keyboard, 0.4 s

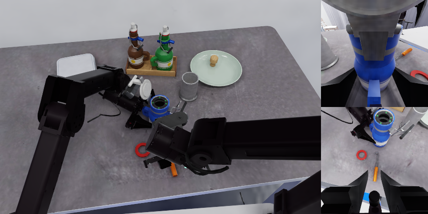R 26 604 314, -19 84 50, 93 -1 36, 32. L -9 683 474, 88 30 -36, -38 0 -93, 74. Camera 717, 0 80 60, 100 0 0

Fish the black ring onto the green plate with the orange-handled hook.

R> d13 f62 s21 e5 x1 L> x42
